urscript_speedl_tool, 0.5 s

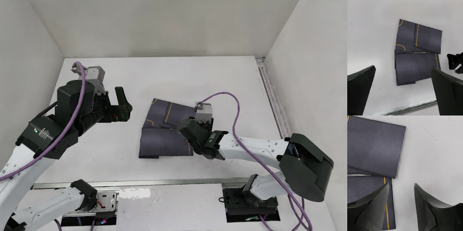R 115 766 381, 8 55 83, 100 -3 -8, 40. L -177 547 350, 25 51 82, 96 -25 -13, 86. Camera 856, 1 87 50, 100 -1 0

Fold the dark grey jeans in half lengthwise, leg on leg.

speedl(in_tool([-0.038, -0.012, -0.005, 0.11, 0.10, -0.09]), a=5) # right
rq_move(141) # right
speedl(in_tool([0.000, 0.000, 0.000, 0.00, 0.00, 0.00]), a=5) # left
rq_move(2) # left
